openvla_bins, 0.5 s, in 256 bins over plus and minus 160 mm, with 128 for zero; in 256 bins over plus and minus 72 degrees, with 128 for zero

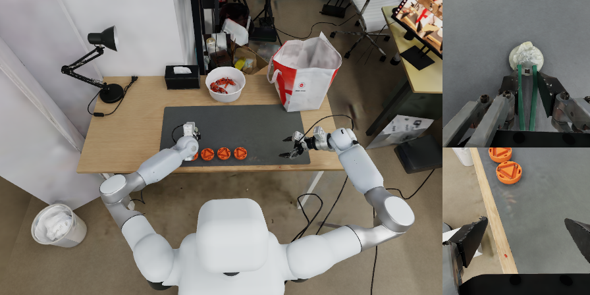R 292 4 1314, -69 14 71, 33 -81 48, 88. L -153 -79 1486, -1 -25 97, 100 -2 1, 24. Camera 1262, -1 -51 -86

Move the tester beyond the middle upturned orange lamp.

128 128 128 128 128 128 222 170 126 126 128 128 128 41
